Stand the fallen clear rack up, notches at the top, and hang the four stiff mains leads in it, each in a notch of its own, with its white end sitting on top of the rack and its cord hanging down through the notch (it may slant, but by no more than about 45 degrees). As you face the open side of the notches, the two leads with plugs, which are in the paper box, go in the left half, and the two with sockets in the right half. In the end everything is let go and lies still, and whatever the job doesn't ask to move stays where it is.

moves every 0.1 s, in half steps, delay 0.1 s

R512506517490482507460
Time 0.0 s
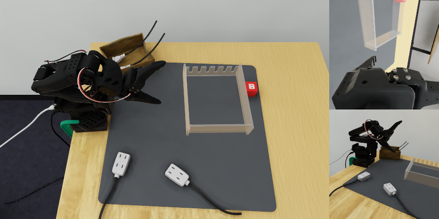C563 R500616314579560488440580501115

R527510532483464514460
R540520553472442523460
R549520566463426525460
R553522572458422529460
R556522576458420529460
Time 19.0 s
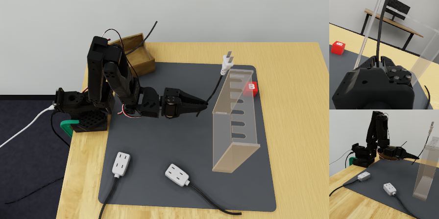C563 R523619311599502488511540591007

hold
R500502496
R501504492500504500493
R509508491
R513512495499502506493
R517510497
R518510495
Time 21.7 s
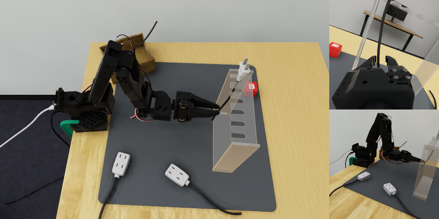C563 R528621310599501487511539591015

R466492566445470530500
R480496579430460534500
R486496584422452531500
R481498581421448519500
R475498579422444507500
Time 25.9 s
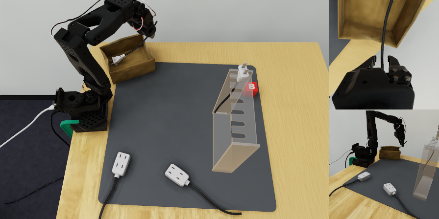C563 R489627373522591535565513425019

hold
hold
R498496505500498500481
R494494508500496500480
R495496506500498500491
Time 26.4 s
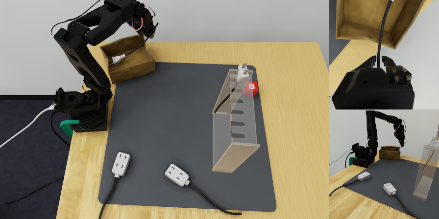C563 R488627373522591535566513426007

R500496504500500500493
R504474500500502500493
R508450497503504499493
R531432470511522494493
R552420447520540489493
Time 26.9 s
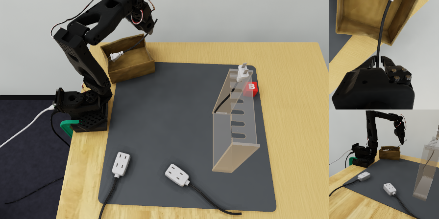C563 R489622372522591534564513424007

R560440426527560488493
R559460417534572487493
R545484428538574493493
R537486447546572495493
R531490461551566499493
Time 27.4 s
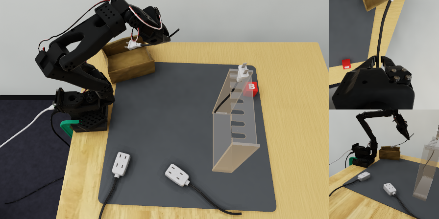C563 R503610355552577537512537408007

R528488471555564499493
R526492477560558498493
R528494477564556498493
R529500476566554499493
R530502472567550497493
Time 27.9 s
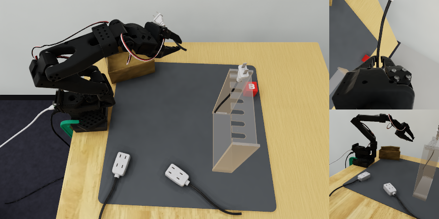C563 R511608348574555538466580450007

R530510463566548495493
R529514454567548493493
R525522443569548494493
R524528436567548493493
R516530430569544494493
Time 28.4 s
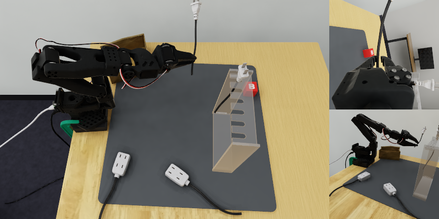C563 R519611337593526525467590528007

R510528430571544493493
R503526429571540493493
R498524431572538491493
R497520437563534491493
R497516444554530491493
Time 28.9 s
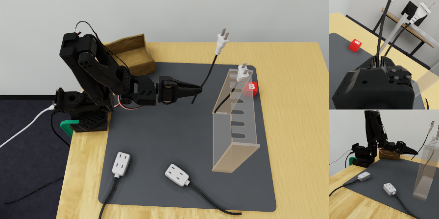C563 R521617318600509499496550587007

R504508451540524489493
R511504457526520492493
R511496474512512492493
R506494492502504496493
R504494495
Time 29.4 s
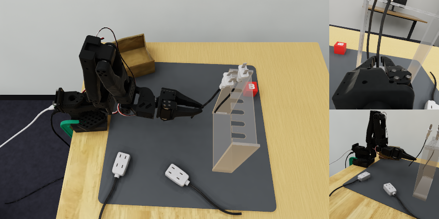C563 R521621309598509485513524596007

R504496495
R503496497
R504496495
R502498496
hold
hold
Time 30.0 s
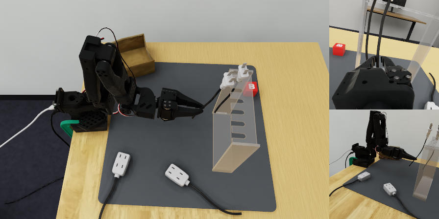C563 R521620309598508484513524596007

hold
R496496498501500507493
R492494499503502517493
R501498498503500512493
R512504499
R517508497
R521504496
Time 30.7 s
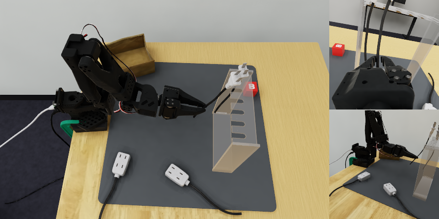C563 R523618308598513484513523596007

R519506502
R518506508500496500493
R516508507
R514504502
R509504504
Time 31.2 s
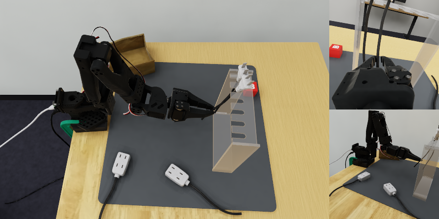C563 R528619307598513484513523596007

R505506504499498497493
R502504505
R502502505
R500502504
R500502504
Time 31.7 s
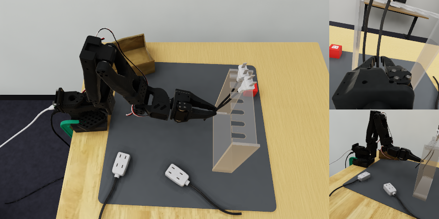C563 R528621307598513484512523596007

R500502504
R500502504
hold
hold
hold
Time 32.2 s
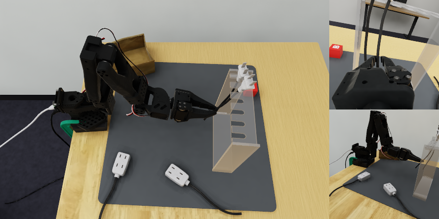C563 R528621308598513485512523597007

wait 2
R500502504500498500514
R499502506500498500508
R500500504500498500505
hold
R472500503
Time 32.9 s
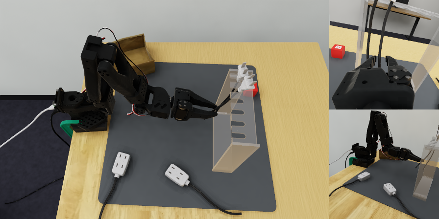C563 R528621309598513486510523597015

R447496507
R449510497486502531500
R461522485472502558500
R468530473465498574500
R475530463461492581500
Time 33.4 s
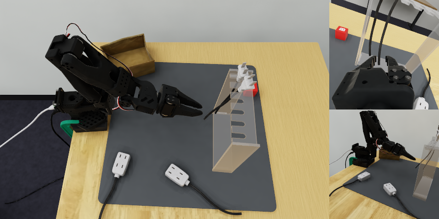C563 R519623309591538485500538593015

R459514460462486579500
R433512459467480579500
R415512455471472579500
R403510452478464578500
R396512449488456576500
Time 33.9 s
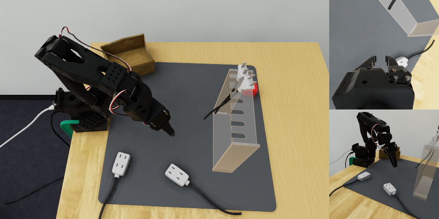C563 R499630297537591480438540567015

R392512447500448568500
R399514457515450555500
R407512467524454539500
R434522481521468521500
R457532494516482509500
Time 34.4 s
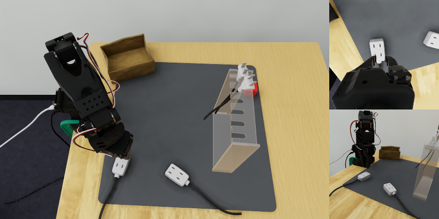C563 R475633287501600498405502531015

R478522501509492504500
R492508503
R496504505
R495504506
R496504505
R496504505
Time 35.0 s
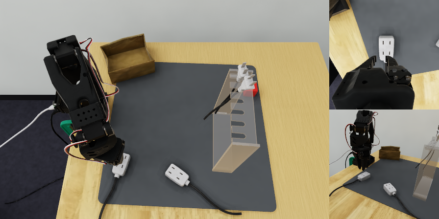C563 R473635286500600500404500527015

R497502503
hold
hold
hold
R503516499500498500526
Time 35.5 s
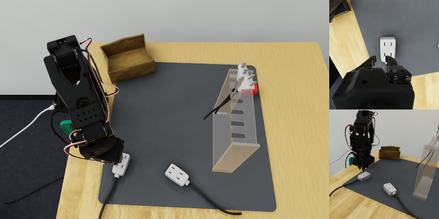C563 R472636287499600501404499528015

R504532500500494500526
R503534503504496502516
R503530503
R501522503
R500516504
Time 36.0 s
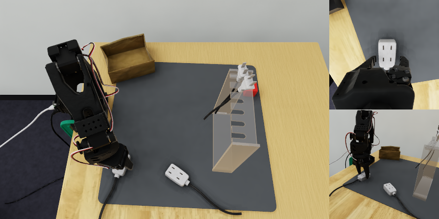C563 R473643286500600501404499527039

R501508503
hold
hold
hold
R505498498500498500460
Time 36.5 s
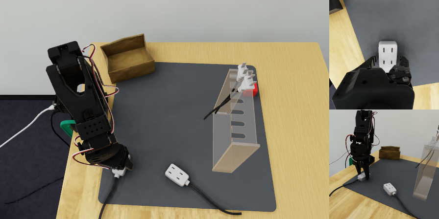C563 R472644286499600501404499527039

R511496496500494500460
R508496497500496500473
R505498498500498500473
R506476496498502499473
R511454496495506498490
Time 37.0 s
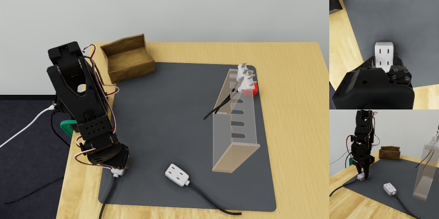C563 R473644287499600503403498524027

R536432494482532487490
R557422495473554477490
R569426498473560464490
R575434503477564453490
R573436509487560446490
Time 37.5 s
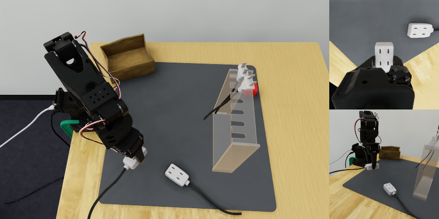C563 R485628287514598484423521560027

R571432508493554438490
R570430505496550430490
R569430507502546426490
R565432507508540423490
R561434506513534422490
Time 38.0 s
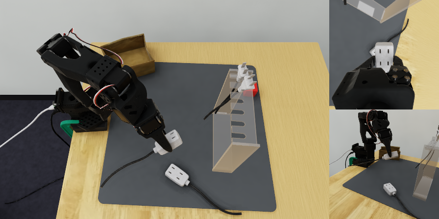C563 R505612289556575465491548587027

R553440504517528422490
R548442502520524421490
R538446498524520423490
R533446495524516423490
R530456496523508434490
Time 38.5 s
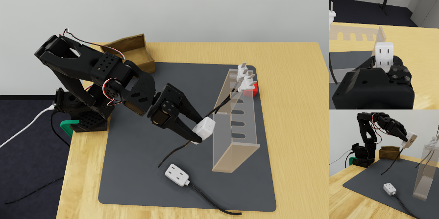C563 R517597288585531457538523590027

R530464496522502442490
R533474500515498456490
R533482504510494472490
R520486505507496485490
R505482502500498491490
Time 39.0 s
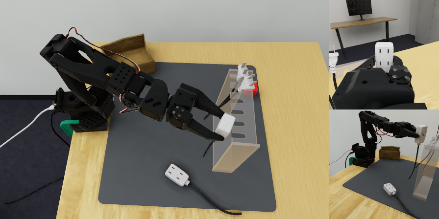C563 R526592287591503458542493591027

R502488501
R502490501
R502490501
R502490501
R502492501
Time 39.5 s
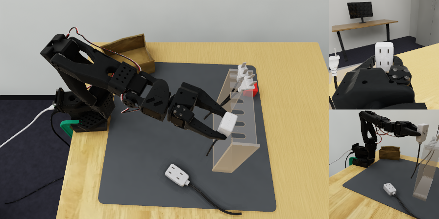C563 R526591287591502458542493591027

R499494502
hold
hold
R503502499502500501490
R505504498503500503490
R510500498
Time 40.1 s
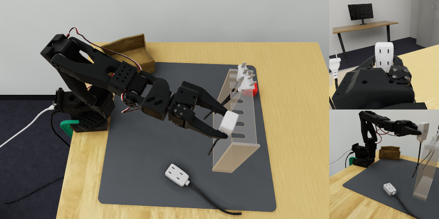C563 R526590287591501459541492591027

R512498497498500499490
R515498496
R518502495
R520500496500498500490
R521502498
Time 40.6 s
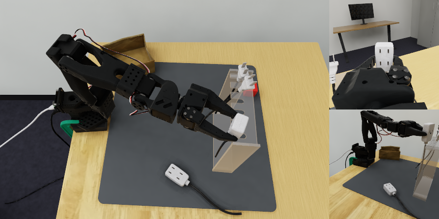C563 R530590286591501459541492591027

R518502499
R515502500498498499490
R511510500497498503490
R505520502495498506490
R501516503496498505490
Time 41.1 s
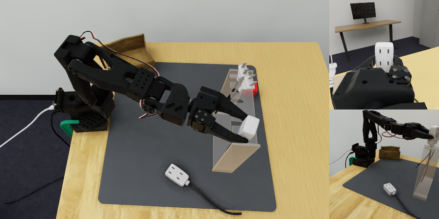C563 R534592286592501461539492592027

R499510502
R500508500
R499508502
R499508502
R500506500
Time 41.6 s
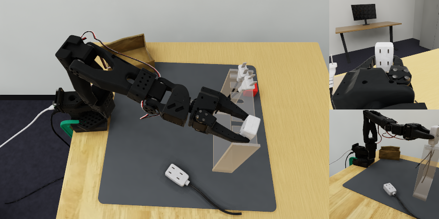C563 R534592286592500461539493592027

hold
hold
hold
R499502502500500500514
R500500504500498500511
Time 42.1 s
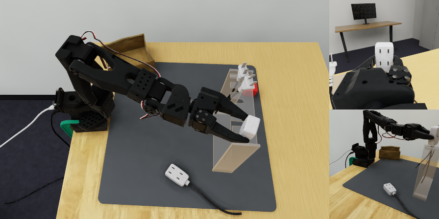C563 R534592286592500461539494592027

R479502513501498503509
R457502518
R442516511510504522500
R437536503522508545500
R451552487530514560500
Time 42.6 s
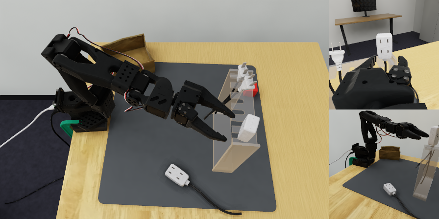C563 R524596290591518462540494592036

R463566475538516572500
R473568472538516572500
R477578472540514573500
R475582473540512573500
R472582474541512571500
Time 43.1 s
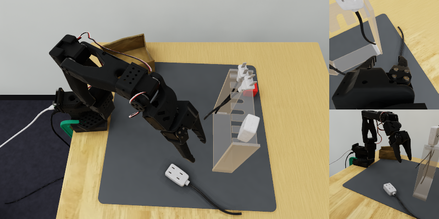C563 R516616285553580470553496585036

R470572478538510563500
R472560479533508552500
R477546483526506540500
R480536487520504529500
R489516491509504513500
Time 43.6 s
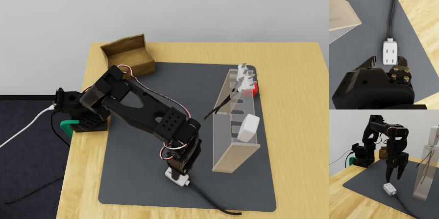C563 R509634281504600498559500581036

R498502495
R500496496
R497496497
R497496497
hold
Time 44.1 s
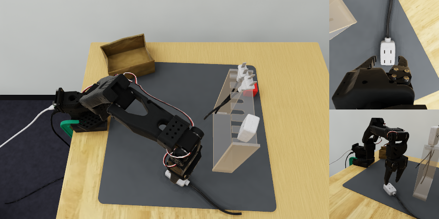C563 R509636281500600500560500580036

hold
hold
hold
R499520502
R497542501501500503500
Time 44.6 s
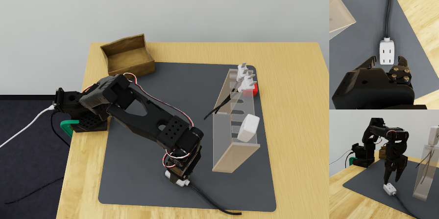C563 R508636280500600500560500580036

R497544501
R497534501
R497526501
R497522501
R498512499
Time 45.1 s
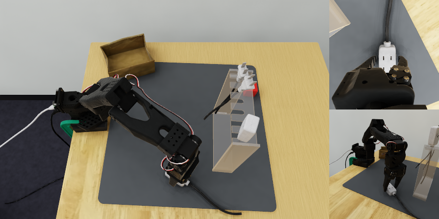C563 R508643281499600501560500580036

R498504499
hold
hold
hold
hold
hold
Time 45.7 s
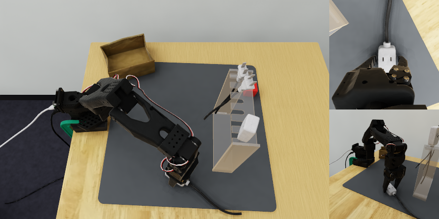C563 R508644281499600501560500580036

hold
hold
hold
R499498497500500500463
R496496494500502500463
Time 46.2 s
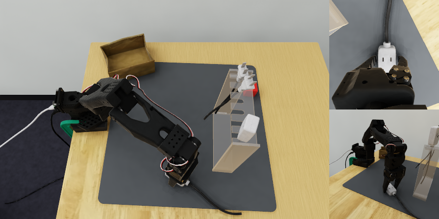C563 R508644280499600501560500580031

R497498497500502500474
R500498500500500500474
R495476498499496497473
R486456492495492496490
R457444478483470484490
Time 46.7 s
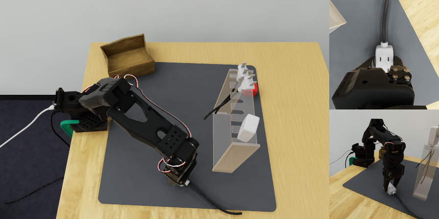C563 R507642279501600499559500581027

R428442474471450482490
R424452479461444485490
R430462486451440491490
R449466492448440499490
R466466498446442504490
